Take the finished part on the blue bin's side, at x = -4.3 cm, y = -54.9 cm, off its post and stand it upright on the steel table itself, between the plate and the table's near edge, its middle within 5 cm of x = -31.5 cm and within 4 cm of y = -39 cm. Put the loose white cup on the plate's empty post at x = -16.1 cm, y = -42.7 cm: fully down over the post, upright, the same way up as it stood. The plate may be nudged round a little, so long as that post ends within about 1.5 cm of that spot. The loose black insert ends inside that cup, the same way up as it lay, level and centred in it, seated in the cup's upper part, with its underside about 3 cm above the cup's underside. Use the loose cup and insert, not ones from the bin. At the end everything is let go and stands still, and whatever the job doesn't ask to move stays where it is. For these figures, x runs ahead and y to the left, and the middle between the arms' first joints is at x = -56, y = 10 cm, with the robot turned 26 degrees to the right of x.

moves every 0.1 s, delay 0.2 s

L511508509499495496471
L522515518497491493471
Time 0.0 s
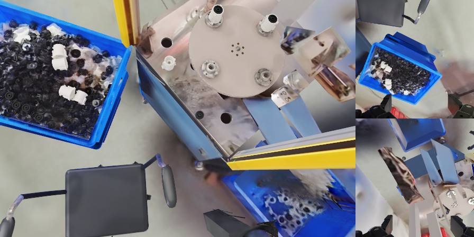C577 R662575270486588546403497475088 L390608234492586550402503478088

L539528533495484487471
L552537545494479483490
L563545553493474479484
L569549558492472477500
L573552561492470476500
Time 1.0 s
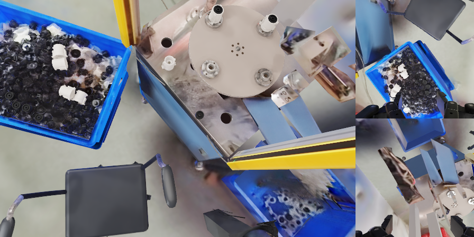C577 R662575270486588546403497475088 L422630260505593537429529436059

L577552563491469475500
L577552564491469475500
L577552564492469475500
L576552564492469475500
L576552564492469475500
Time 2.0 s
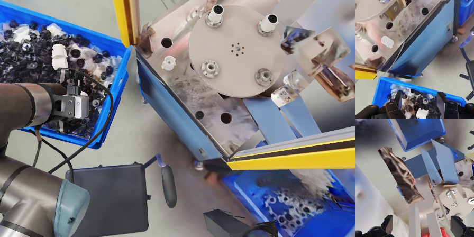C577 R662575270486588546403497475088 L465660297530590532497535406059

L576552564492469475500
L576552564492470475500
L576552564492470475500
L575552563492470475500
L568547557492473477500
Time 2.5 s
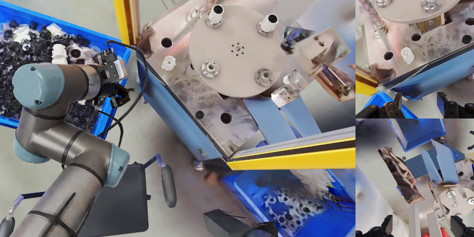C577 R662575270486588546403497475088 L488676316542583536535522409059

L561542551493476479500
L546532538495481484500
L534524528496486488500
L521515517498491493500
L512509510499495496500
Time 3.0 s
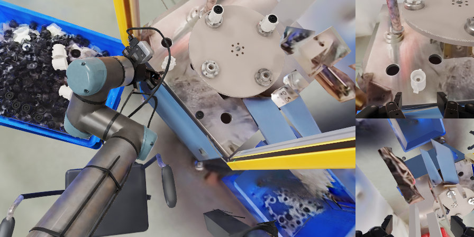C577 R662575270486588546403497475088 L507689332549576543562504421059

L507504506499498498500
L504502503
L502501502
hold
hold
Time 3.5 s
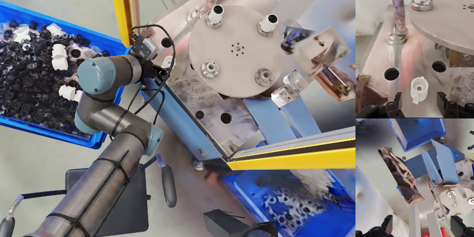C577 R662575270486588546403497475088 L511692335550574544566500425059

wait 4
L507508506
L515516511
L519522515
L522526517
L519523515
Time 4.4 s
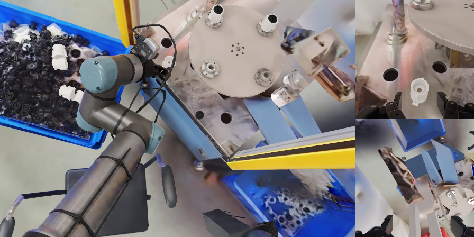C577 R662575270486588546403497475088 L512694337550575544566500425059

L515519512
L510512508
L506507505
L504504502501500500460
L502502501501500500460
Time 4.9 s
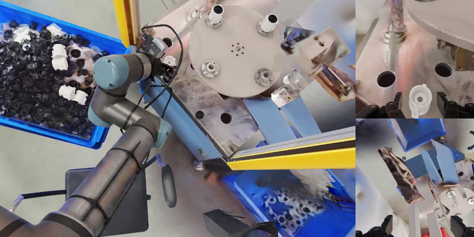C577 R662575270486588546403497475088 L517700341550575544566500425059

L502501500501500500460
hold
L501500500500500500460
L500500499500500500463
L499500499500500500463
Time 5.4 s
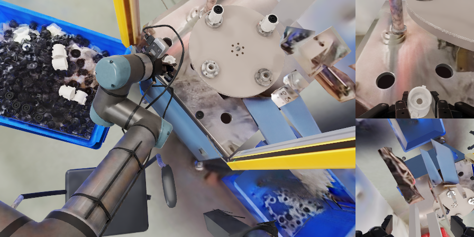C577 R662575270486588546403497475088 L518701341550574544566500425038

L499500499500500500463
L499488499
L499476499
L502453493
L504432487
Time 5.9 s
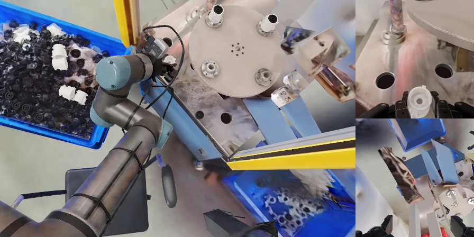C577 R662575270486588546403497475088 L518700341550574544566500425038

L507415478
L509403470
L518402466
L526404464
L544426468
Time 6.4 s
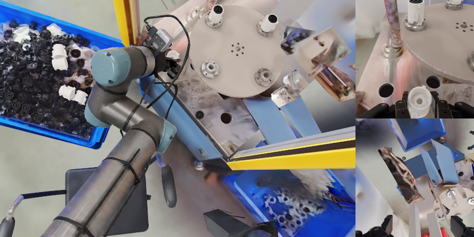C577 R662575270486588546403497475088 L520681337550574544566500425038

L559448473
L566468479
L568483484
L556494489
L544504493
